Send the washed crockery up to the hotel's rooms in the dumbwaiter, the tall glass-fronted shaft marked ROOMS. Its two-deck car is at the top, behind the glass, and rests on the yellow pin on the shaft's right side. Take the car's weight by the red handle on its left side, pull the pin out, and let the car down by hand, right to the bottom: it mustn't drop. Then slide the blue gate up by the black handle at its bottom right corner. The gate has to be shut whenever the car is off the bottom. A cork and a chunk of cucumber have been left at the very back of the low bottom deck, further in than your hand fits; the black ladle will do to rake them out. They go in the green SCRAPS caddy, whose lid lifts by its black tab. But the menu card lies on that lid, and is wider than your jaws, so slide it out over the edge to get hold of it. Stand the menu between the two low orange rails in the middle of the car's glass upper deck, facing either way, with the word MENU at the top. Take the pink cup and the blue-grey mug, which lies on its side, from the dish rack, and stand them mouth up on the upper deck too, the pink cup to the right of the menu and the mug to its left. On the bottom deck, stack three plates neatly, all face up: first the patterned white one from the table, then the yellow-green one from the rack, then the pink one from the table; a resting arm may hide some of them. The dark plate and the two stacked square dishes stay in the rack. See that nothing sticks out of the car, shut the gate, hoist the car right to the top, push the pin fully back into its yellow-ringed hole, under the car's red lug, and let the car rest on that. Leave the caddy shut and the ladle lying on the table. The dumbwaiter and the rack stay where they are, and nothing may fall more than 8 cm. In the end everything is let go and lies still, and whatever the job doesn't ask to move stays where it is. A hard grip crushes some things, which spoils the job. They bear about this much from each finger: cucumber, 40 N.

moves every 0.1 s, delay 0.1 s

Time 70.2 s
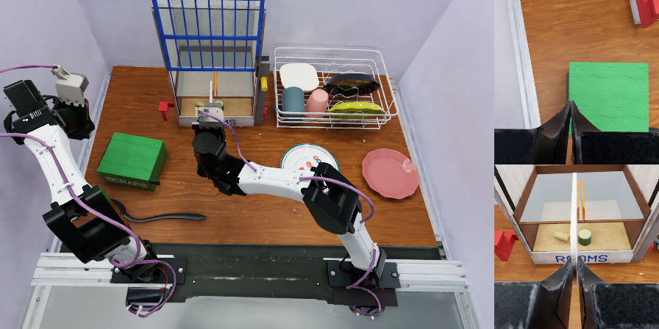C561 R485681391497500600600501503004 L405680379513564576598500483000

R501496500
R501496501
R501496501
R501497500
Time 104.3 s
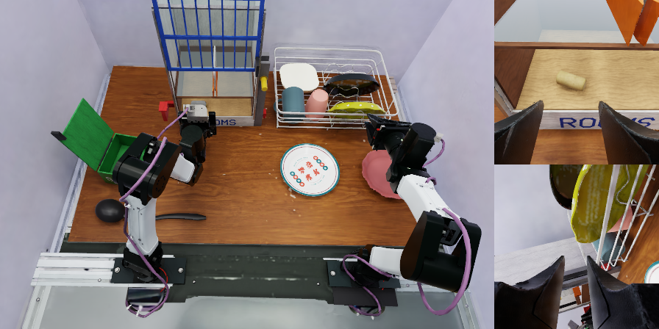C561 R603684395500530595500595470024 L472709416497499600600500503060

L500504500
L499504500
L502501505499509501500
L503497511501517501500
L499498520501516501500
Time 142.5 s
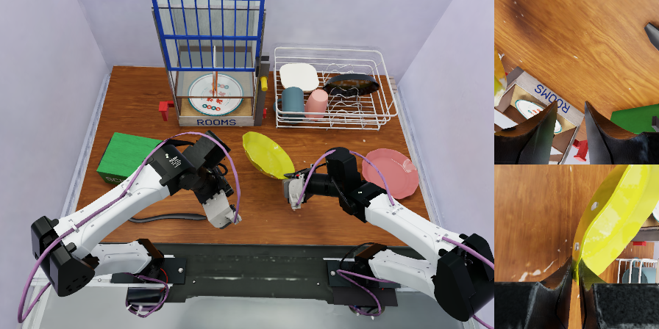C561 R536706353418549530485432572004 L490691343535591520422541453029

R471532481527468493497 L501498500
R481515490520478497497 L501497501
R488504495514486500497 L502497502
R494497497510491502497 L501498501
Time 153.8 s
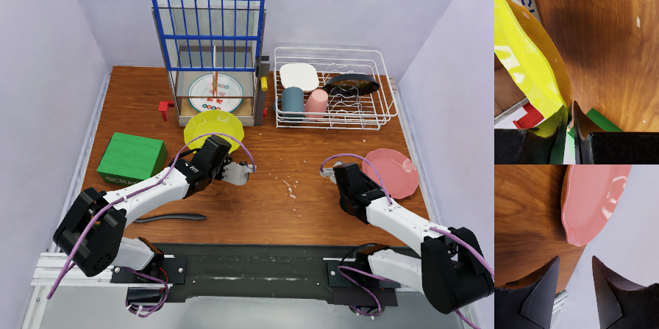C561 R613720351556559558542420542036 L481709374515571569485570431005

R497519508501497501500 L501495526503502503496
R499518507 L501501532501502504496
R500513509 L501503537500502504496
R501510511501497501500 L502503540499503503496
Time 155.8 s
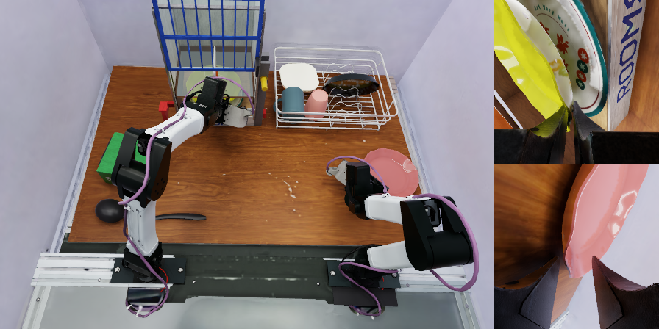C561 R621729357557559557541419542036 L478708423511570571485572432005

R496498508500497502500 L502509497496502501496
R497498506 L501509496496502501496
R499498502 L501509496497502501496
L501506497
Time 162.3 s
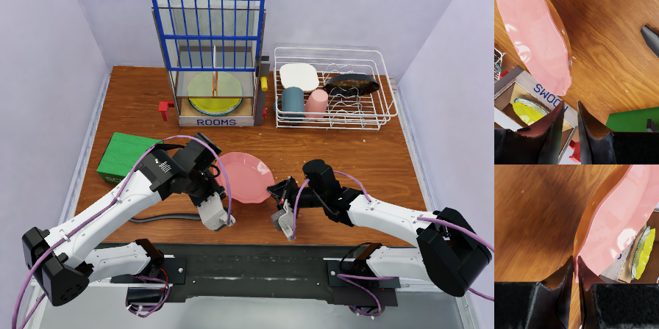C561 R526714346417554514455420540004 L487691341539590520424544452014

R501502500 L501498500
R502502500 L501498501
R502502500 L501498501
R502502500 L500498502
R502502500 L500498502
R502502500 L500498502
R502502500 L500498501
R501502500 L500498501
R501502500 L500498501
R502502500 L500498501
R501502500 L500498501
R501502500 L500498501
R501502500 L500498501
R501502500 L500498501
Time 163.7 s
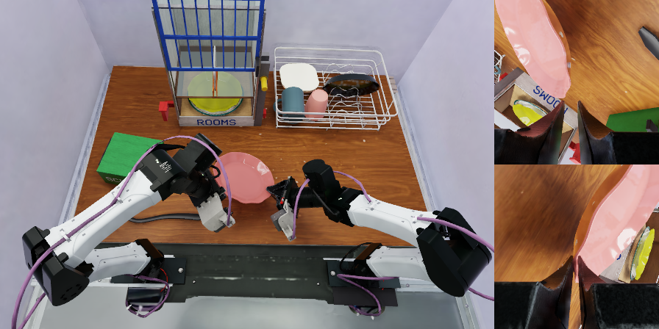C561 R526714346417554514455420540004 L487691341539590520424544453014

R501502500 L500498501
L500498501
L500498501
L501504502500499500523
L502509503498499501523
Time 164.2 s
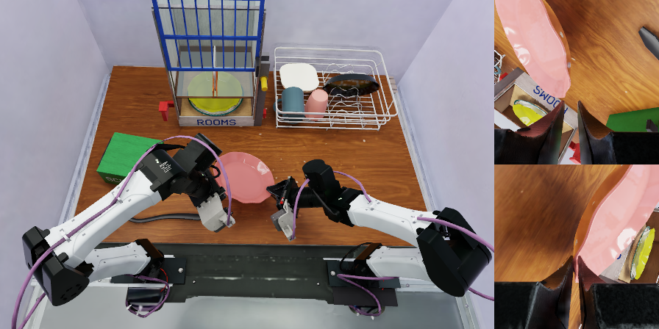C561 R527714346417554515455420540004 L487691341539590520424544453017

L502509503498499501516
L501509503
L501507502
L500505501
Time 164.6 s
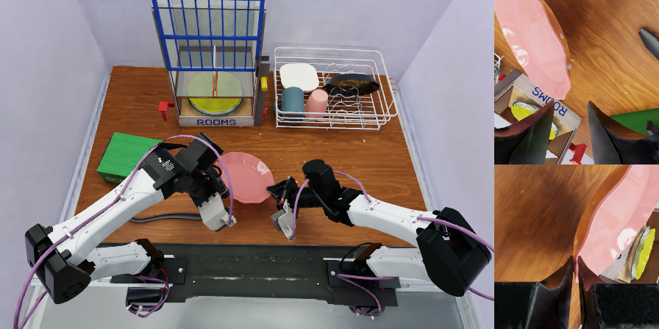C561 R527714346417554514455420540004 L488692342538590519423543452036

L500506501
L500506501
L500506501
L500506500
L504505506501502500500
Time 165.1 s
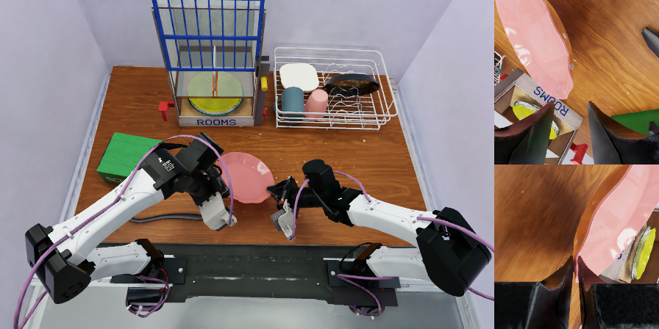C561 R527714346417554514455420541004 L488692342539590520424544452036

L508503513503504499500
L511509515503504499500
L512515514503504499500
L512520509501503500500
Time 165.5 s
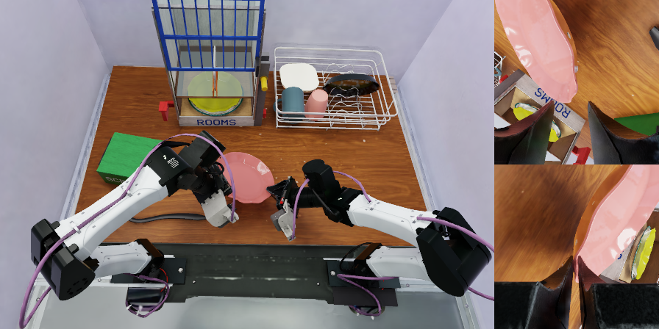C561 R527714346417554514455420541004 L490694345539590520423544453036

L510521506
L509517504501502500500
L507515501500502500500
L506508500
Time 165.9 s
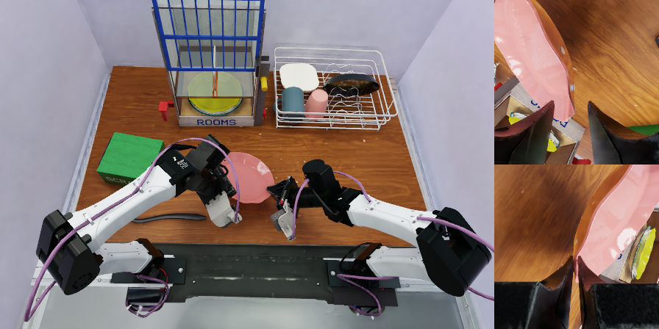C561 R527714346417554514455420541004 L492702347538591519422542453036

L505503500
L504500499
L503500498
L503500497
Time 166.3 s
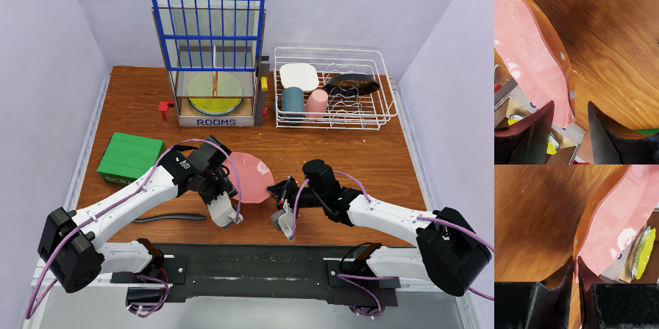C561 R527714346417554514455420541004 L492703347539590519423543453036

L502500497
L502500497
L502500497
L501501498
hold
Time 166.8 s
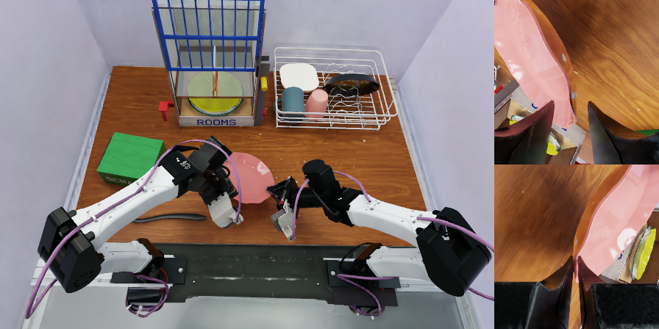C561 R527714346417554514455421541004 L493703347539590518422543454036

hold
hold
hold
L500500500500500500464
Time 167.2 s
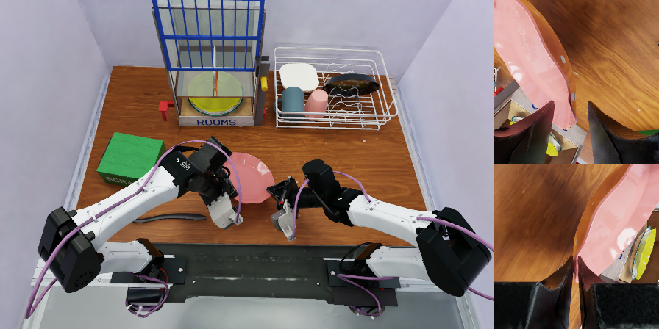C561 R527714346417554514455421541004 L493703347539590518422543455036

L500500500500500500464
L500500500500500500477
L502498501
L502498501
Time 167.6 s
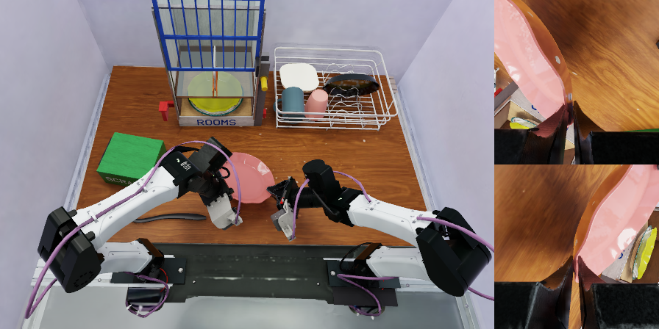C561 R527714346417554515455421541004 L493703346538591518421542455005

L502498501
L501498501
L501498501
L501498501
L502498501
L501498501
L501498501
L501498501
L501498501
L501498501
L501498501
L501498501
L501498501
L501498501
L501498501
L501498501
L501498501
L501498501
L501498501
L501498501
L501498501
L501499501
L501498501
L501498501
L501498501
L501499501
R500499500500499500527 L502499501
R500499500500499500527 L502499500
R500499500500500500523 L501499501
L496501501502501503497
L494503500502501505497
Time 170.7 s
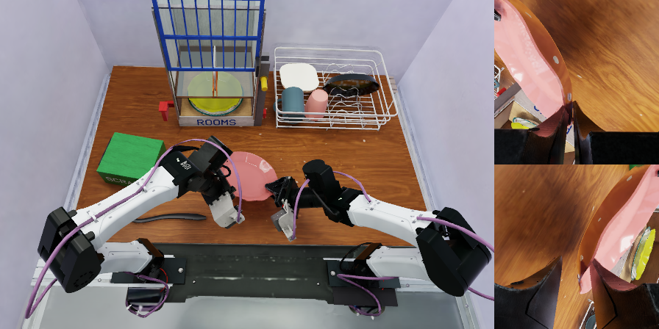C561 R527714346417554514455420540030 L495702347542589518424545454004

L493503500501501505497
L493503500501501505497
L494503499501501505497
L495503499501501504497
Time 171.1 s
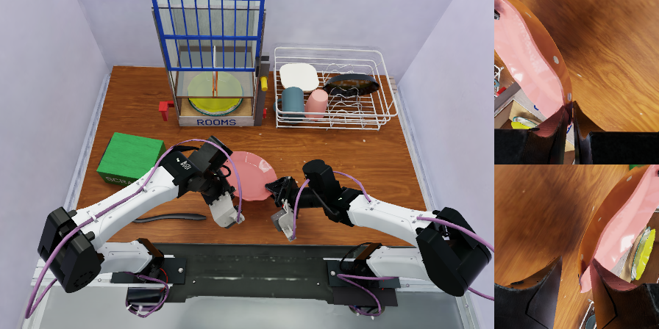C561 R527714346417554514455420540030 L494702347541589518423544454004

L496502499
L499501499
L500501498
L501501498
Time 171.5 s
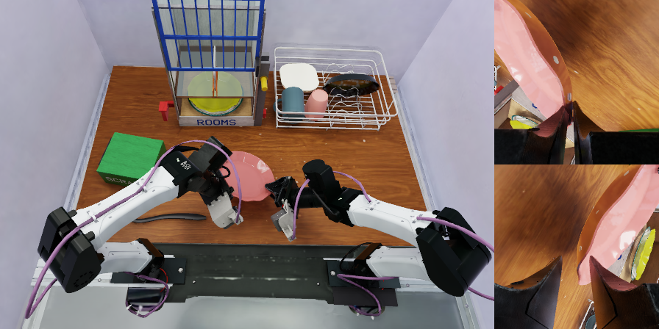C561 R527714346417554514455420540030 L493703347538591519422542455004

R509502492496498498500
R518504484493496496500
R531497487491501495500
R540489493491507496500
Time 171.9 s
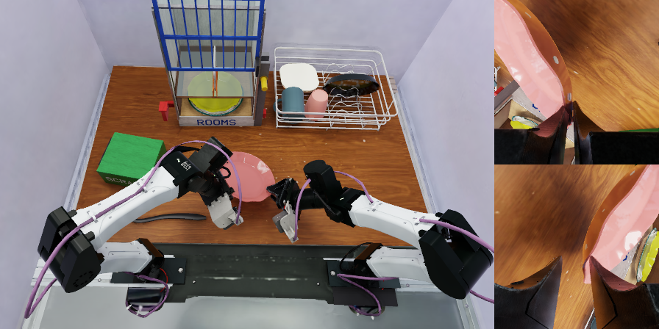C561 R529715344418556512453423543030 L493703347538591519421542455004

R542482510487519496500 L497498509503492499497
R540478524483529495500 L492496518507483498497
R531482534476537495500 L489496524509475497497
R527490539472544495500 L487496527511471496497
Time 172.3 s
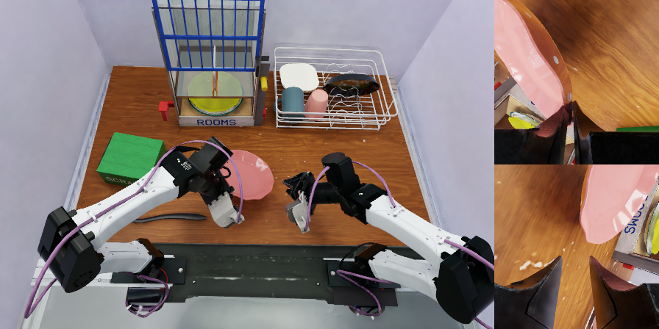C561 R540707349422559521461428558030 L492702349537590523424543452004

R525500539469549496500 L485498526512469494497
R526505540469552496500 L483499525512468493497
R527502542472555498500 L484497526513467491497
R527498544475557500500 L485495527514467489497
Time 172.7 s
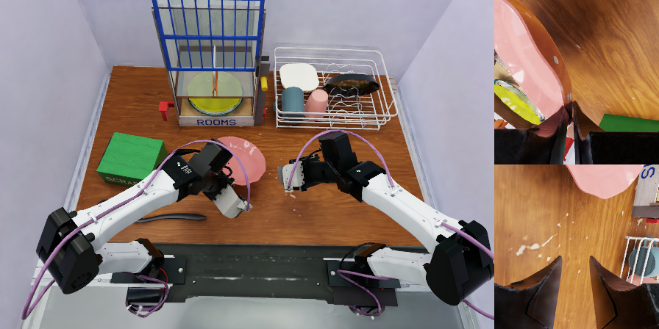C561 R544703361436568534490448585030 L488702355530586540439550438004

R528497545478558501500 L487494528515468487497
R529496545480559502500 L486494529515469486497
R529496545484560504500 L486496530514471486497
R529495544486561505500 L486498532513473487497
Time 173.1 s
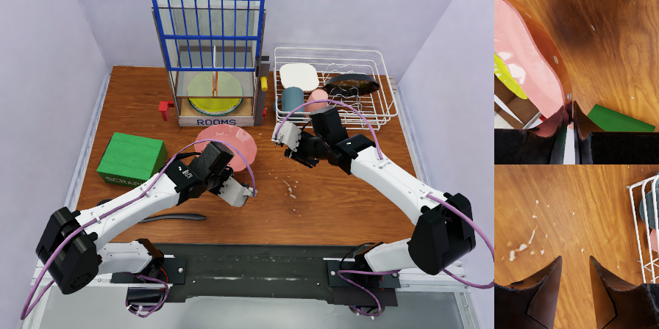C561 R549700376459577549542468585030 L485702361524578558464563431004

R530495543489561506500 L486503533510478490497
R530494544492561506500 L486509534507481493497
R531494544496562507500 L487510529505486496497
R531494543498562507500 L489509523504490497497
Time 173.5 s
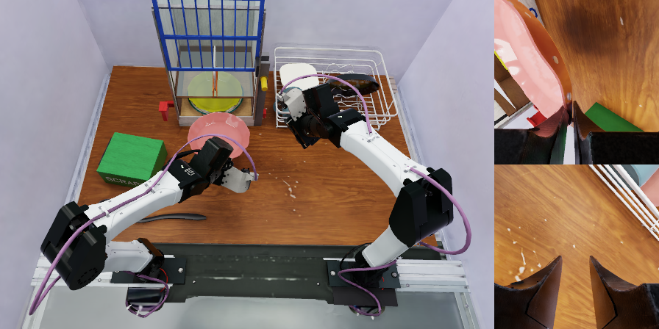C561 R553697390482580557582480553030 L483703369519573566479568430004

R532493543502562508500 L492504516504493498497
R532492544505562508500 L494502511504494498497
R532491545509560508500 L495502508503495499497
R531491547512558508500 L494502507502496499497
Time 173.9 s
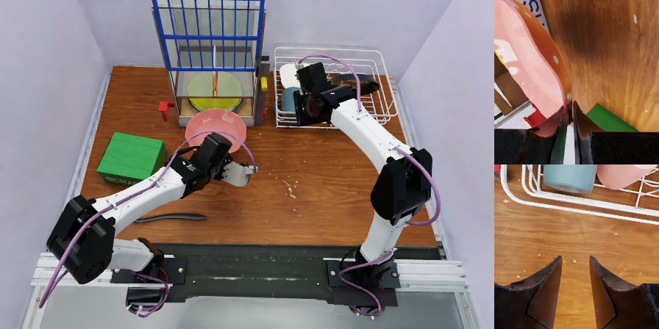C561 R557695403504579562599488508030 L482704372518572567481569431004

R530496551513550507500 L494503506502496499497
R529501554514543506500 L494502506502496499497
R531512544509532502500 L495502505502496499497
R532520531505522499500 L495503503501497499497
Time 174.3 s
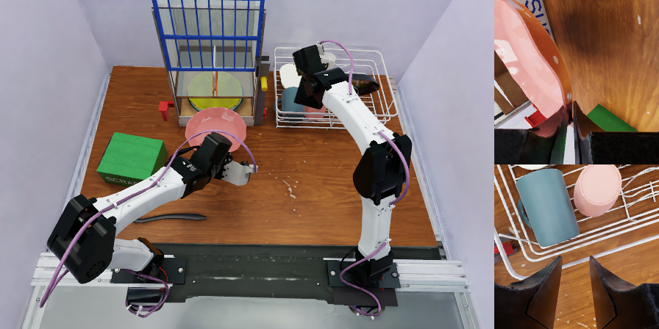C561 R560693419524573564594501465030 L482704372517571568482570431004

R527516515502514496500 L497502501
R521508508501509496500
R515501506502506495500
R513501505502505495500
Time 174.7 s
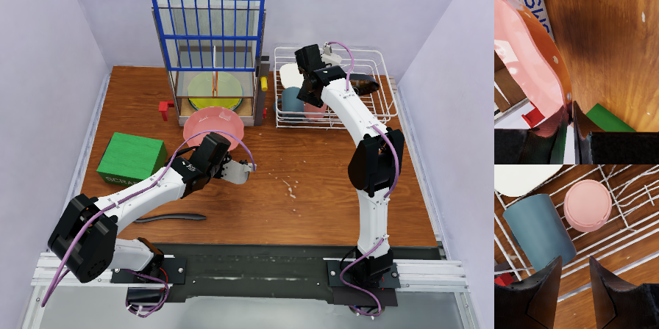C561 R565698424530573562589503454030 L481705373516570569485571431004

R513501505501504495500
R512501505501504495500
R511500504501504496500
R509500503501503497500
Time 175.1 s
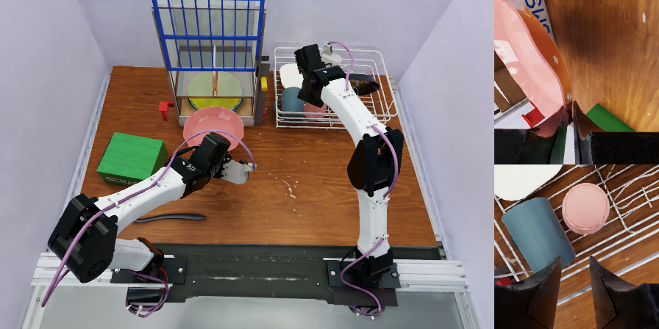C561 R566698425533571562588501452030 L481705373516570569485571431004

R507499501
R503499500
hold
hold
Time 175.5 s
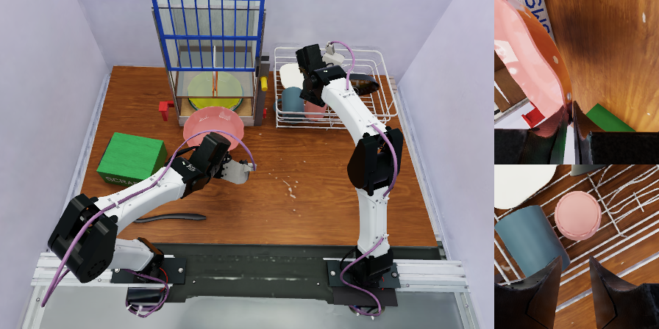C561 R568698425536570561587500450030 L481705373516570569485571431004

hold
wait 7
R499500499500499500540 L501500503
R499500499500499500540 L502501506
R499500499500499500539 L503500506
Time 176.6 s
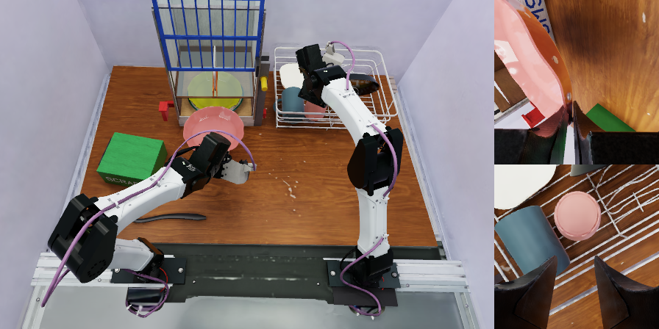C561 R568698425536570561586500450055 L481705373516570569485571431004

R500500499500499500512 L503500506
R500498500500500500508 L505500505
R500497500 L505499505
R499496500 L505499505
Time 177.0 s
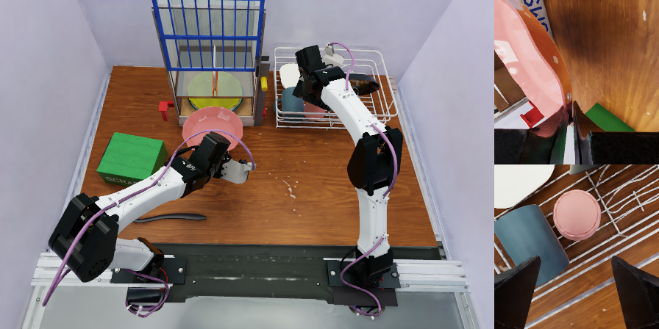C561 R568699425536571561586499450080 L480705373516571569485571431004

R500496500 L505498505
R500496500 L505497505
R500496500 L504495505
R500496500 L503491512
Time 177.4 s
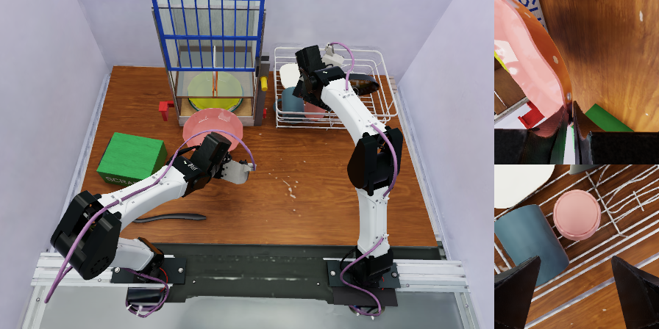C561 R568699425536571561586499450080 L480706374515572568484570430004

R500496500 L502491518503501501497
R500497500 L502492527
R500498500 L502495532502501502497
L502497538500501502497
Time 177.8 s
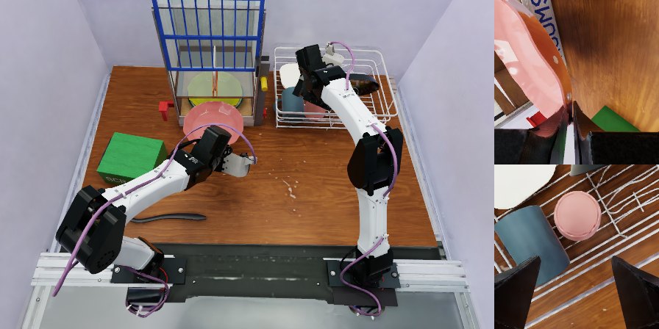C561 R568698425536570561586500450080 L480704381514571569484571431004

L501496543
L501496547
L500496548500501500497
L501497547
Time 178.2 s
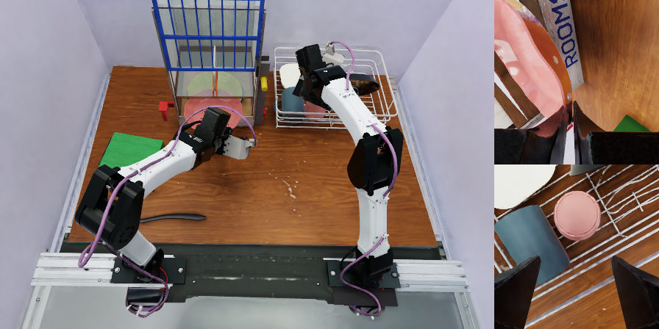C561 R568698425536570561586499450080 L480704394512571569484570431004

L502497546
L502499542
L502501539
L502505532498502501497
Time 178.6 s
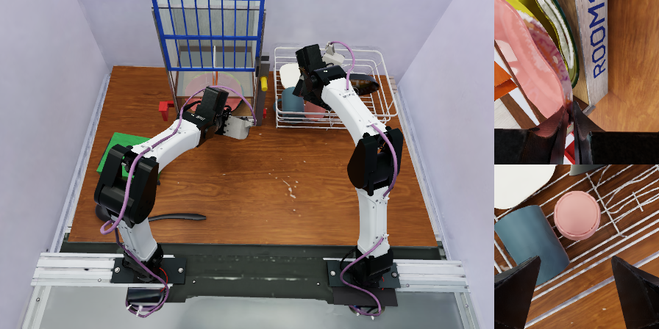C561 R568698425536570561586499450080 L479702410512570571485571432004

L501509526497502501497
L501512517496501501497
L500514510496501501497
L501513505496502501497
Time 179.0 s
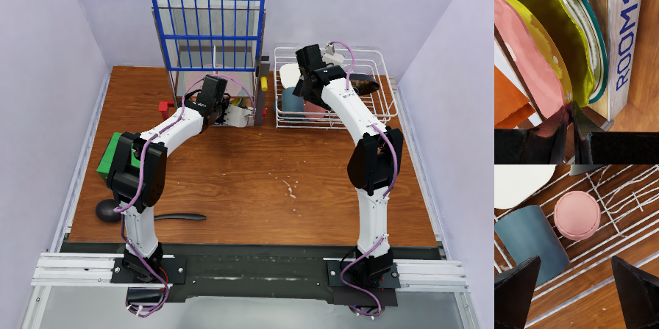C561 R568698425536570561586499450080 L479704420511570570486571431004

L501511503496502501497
L501507501497501500497
L501504499
L501503497
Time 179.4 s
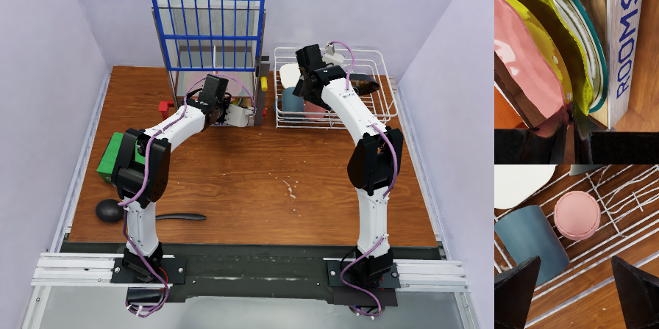C561 R568698425536570561586499450080 L479707422511571569484570431004

L501503497
L501503497
L501503497
L500502498
L500501498
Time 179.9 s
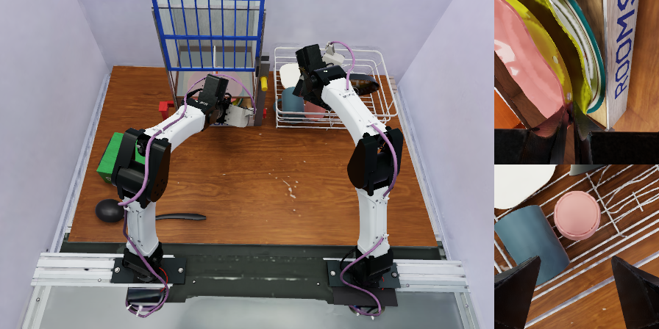C561 R568698425536570561586499450080 L479707421511572568484569430004

hold
hold
hold
hold
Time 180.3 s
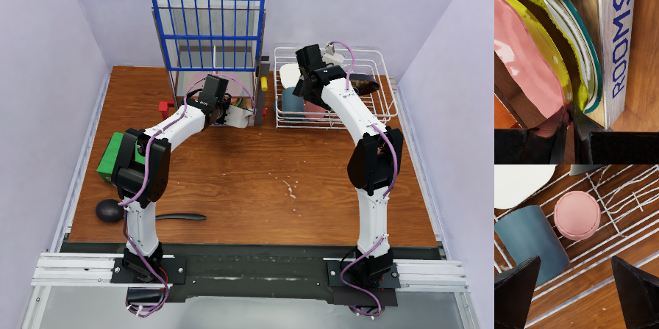C561 R568698425536570561586499450080 L479707421511573568484569429004

R500505503 L500499501500500500514
R502510507500500501500 L500499501500500500510
R501509507 L500499501500500500508
R500509506
R501509506
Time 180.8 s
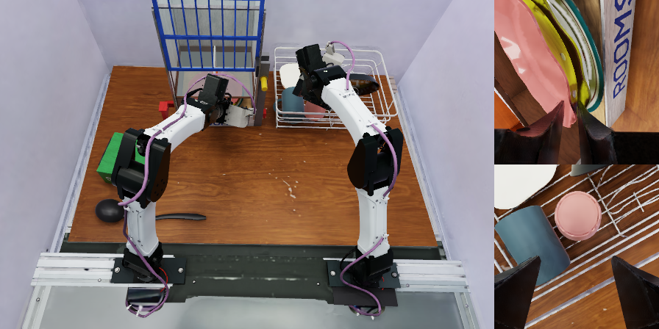C561 R568698425536570562587500450080 L480707421512573568484569429014

R501510505
R501509505 L499499495
R501510505 L497496490498500501500
R501510504 L496485484501498498500
R501510503 L494474478503495496500
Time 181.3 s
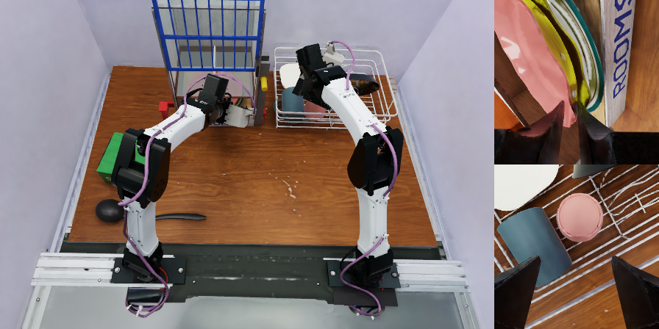C561 R568698426535570562586501450080 L479707420511573567484568428014

R503507504 L494469468508488488500
R504503506500499499500 L494469460511481480500
R507505510 L501483467512474470500
R508506513 L510495480514468461500
